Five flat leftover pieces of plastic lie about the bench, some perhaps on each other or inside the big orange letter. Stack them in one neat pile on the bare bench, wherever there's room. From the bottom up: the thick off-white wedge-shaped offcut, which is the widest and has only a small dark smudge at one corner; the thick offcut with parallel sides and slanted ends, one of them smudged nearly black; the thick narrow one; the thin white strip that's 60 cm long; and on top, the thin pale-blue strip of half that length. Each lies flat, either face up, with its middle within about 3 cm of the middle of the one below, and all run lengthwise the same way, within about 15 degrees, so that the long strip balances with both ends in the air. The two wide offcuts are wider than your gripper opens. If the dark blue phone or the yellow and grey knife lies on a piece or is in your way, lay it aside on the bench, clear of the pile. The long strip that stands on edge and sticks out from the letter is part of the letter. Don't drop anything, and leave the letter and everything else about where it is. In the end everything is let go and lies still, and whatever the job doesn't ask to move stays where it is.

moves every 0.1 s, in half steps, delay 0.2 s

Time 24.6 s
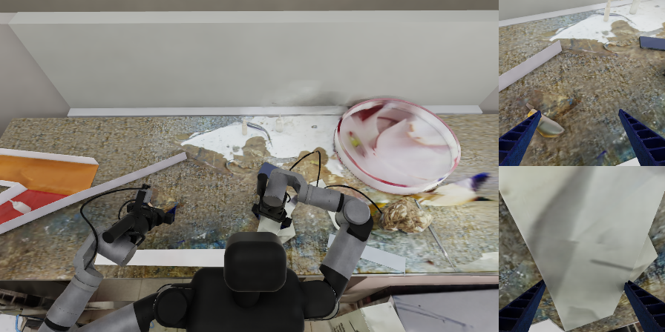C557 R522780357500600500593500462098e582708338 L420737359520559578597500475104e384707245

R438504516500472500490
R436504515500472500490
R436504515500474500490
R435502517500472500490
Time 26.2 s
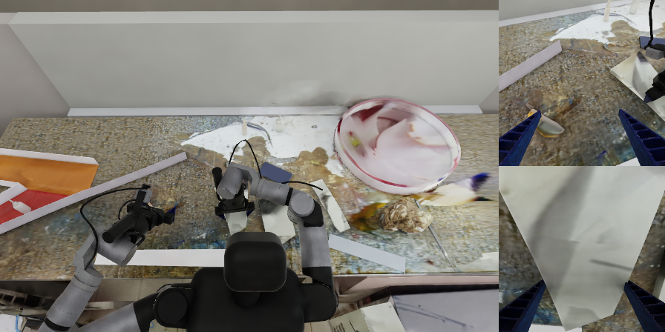C557 R486786366500600500598500518098e544712344 L420737359520559578597500475104e384707245

R498514500
R498514498
R500508498500498500514
R500506498500498500507e496492499
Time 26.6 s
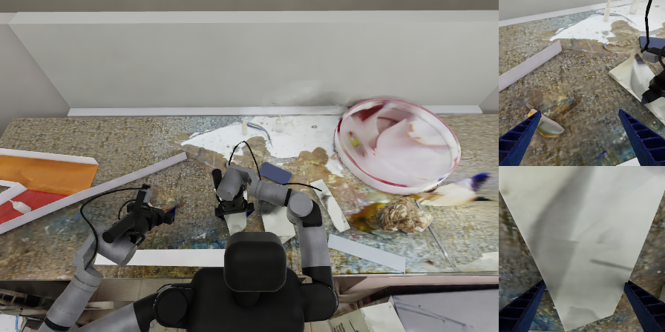C557 R486788366500600500598500518098e543714344 L420737359520559578597500475104e384707245

R500504500500500500506e496492497
hold
hold
hold
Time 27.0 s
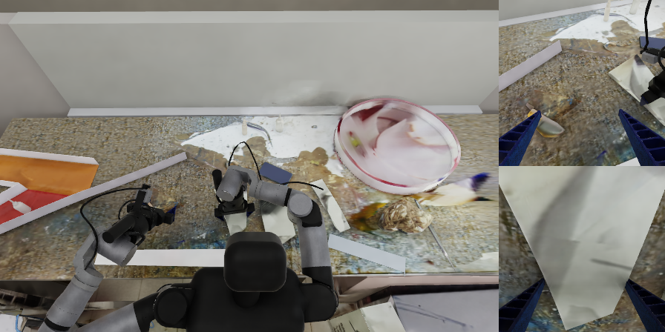C557 R486789366499600500598501519103e543713344 L420737359520559578597500475104e384707245

R503492484
R506482469
R504472472
R502468482
R500452492
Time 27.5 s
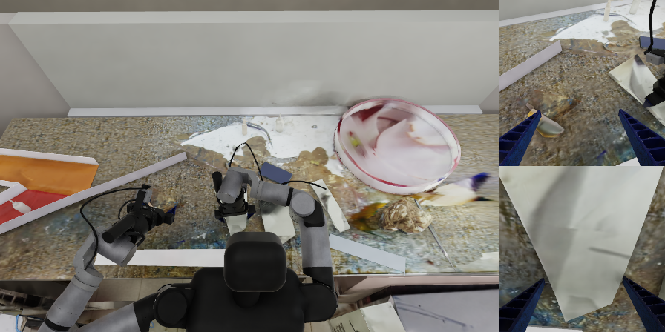C557 R486788363500600500598500518103e545712344 L420737359520559578597500475104e384707245

R500438498
R498458502
R498486502
hold
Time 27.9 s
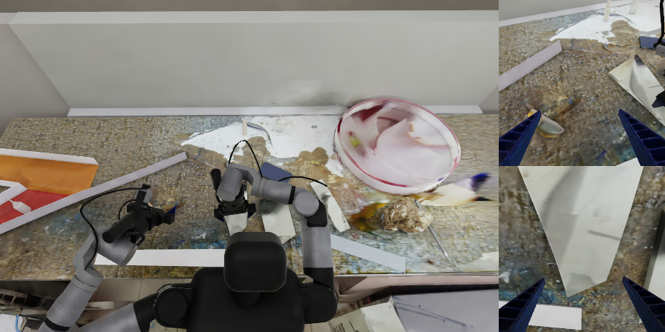C557 R487778361500600500598500518103e546707343 L420737359520559578597500475104e384707246

hold
R520502502498512500500 L518510510494488501494
R540502506494526499500 L537520520485476503494
R553504509494534499500 L554526523480474506490
R556504505494538499500 L556524526480470506493e488466659
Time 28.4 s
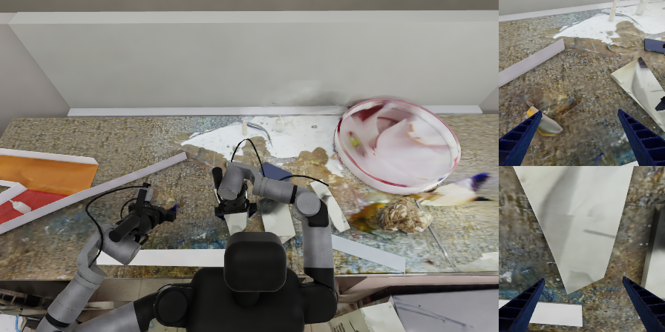C557 R489777361500600499599501512103e548706343 L422738360515562577598498483100e383705251

R556506505494538501500 L556524524481470504489e505472673
R556506507494538501500 L556522526481470502492
R558506508492538500500 L552522525482468500489
R558504508493538503500 L554522523482468498493
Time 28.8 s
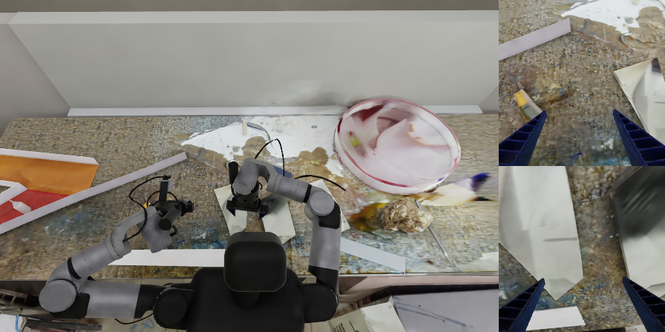C557 R500777363499600495599500484103e559706344 L433744365497573568600499506087e383697281

R558506508493538503500 L552522523482468496490
R556506505493536503500 L553524519481466494493
R556506505493538503500 L552526515479466494489
R558504506493538503500 L554526515479466492492e580474559
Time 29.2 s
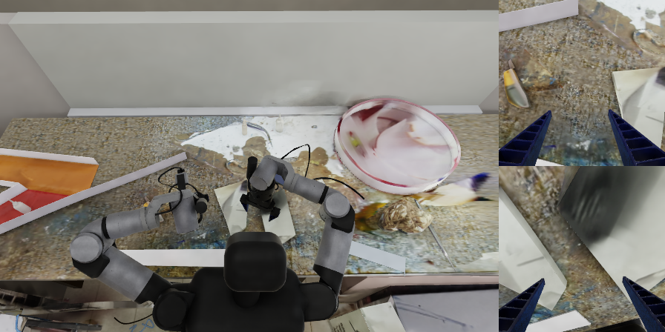C557 R512778365495599491591500458103e571706342 L444749369483582555595499530075e396691308

R556506507495538503500 L552526513482466490489e576474546
R556506507495538503500 L550522514484464490493
R556506505495538505500 L553524509484466489490
R558504508495538505500 L554526507484466489493
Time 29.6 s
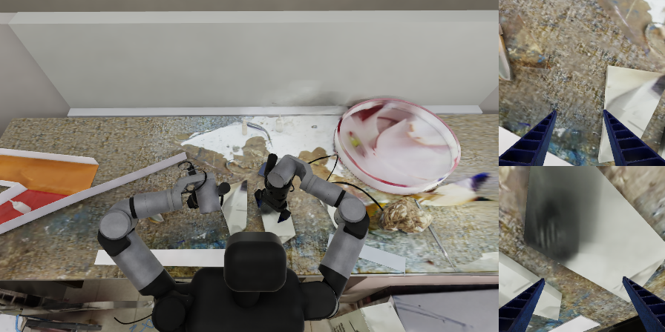C557 R524778367490599489575500434103e583707338 L455755372477590538585499553061e411688321

R558504506495538505500 L552528505482464486489
R556506507497538505500 L553528503484464487492e556502524
R550506506497534505500 L553526501485464485489e549502518
R542504505497530504500 L555522501487466485493
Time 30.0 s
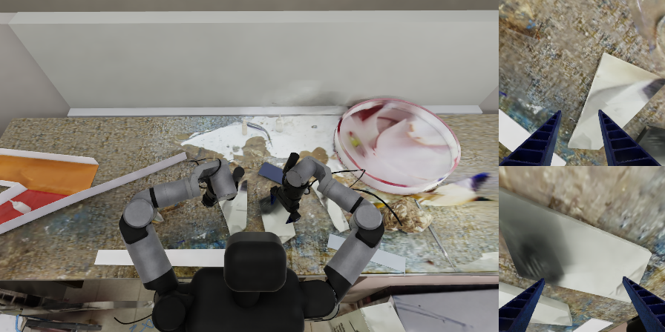C557 R535779368483598490554500416103e594707332 L467760373478595522569499572049e423689329

R532504503497522504500 L556524497489464483490
R524504501497516504500 L557528493490464482493
R522504502500516502500 L557528491490466482489
R524502503500516502500 L557526491492466480492
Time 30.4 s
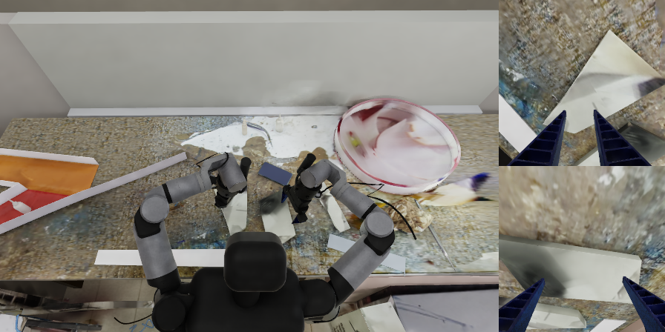C557 R543779369479597492537500407103e601707326 L478765372486599508548500588036e432691332

R524502503500516502500 L560526488494466480489
R524504503498516502500 L558524485494468480493
R522504501497516504500 L559526482494468478490
R524502503499516504500 L559526482494468478493
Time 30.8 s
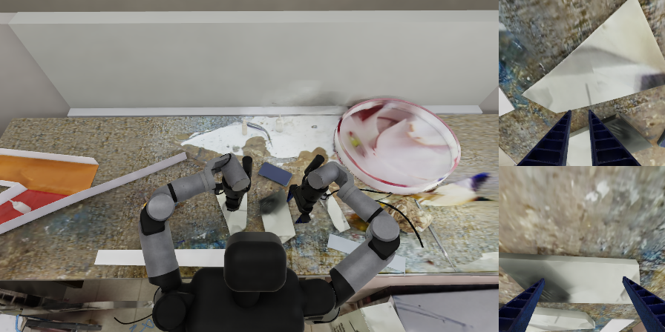C557 R548780370477597494526500403103e604707323 L490770370499600501524499597023e434695335

R516502501500510502500 L551524482496472481491
R504502499 L544520483499476484494
L532514484500482490500
L520512490499488494500
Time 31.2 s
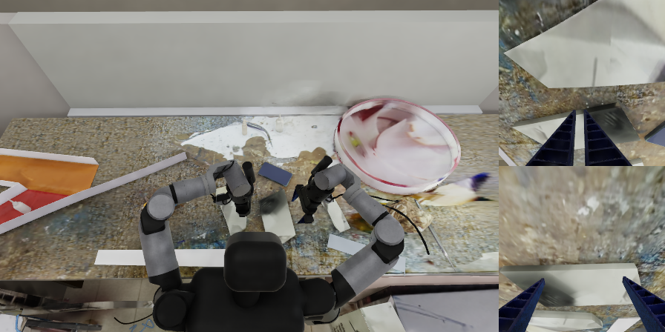C557 R551780371474597495518500402103e607707320 L501775367513599500502500600011e433697335

L518512493501488494500
L520512494502488492500
L509508496501494496500
L507506497500494498500
